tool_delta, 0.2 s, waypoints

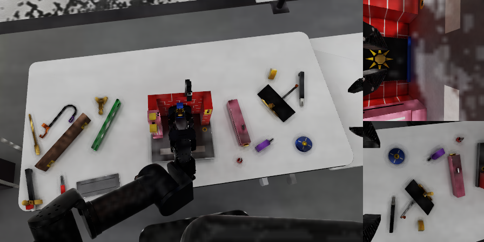R 484 685 296, -31 92 24, 5 -24 97, 99. L -5 843 343, -7 50 87, -100 0 -8, 31. Camera 925, 0 93 36, 100 0 0

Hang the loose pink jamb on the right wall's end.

R535478505484503461494 L496495434502511471501
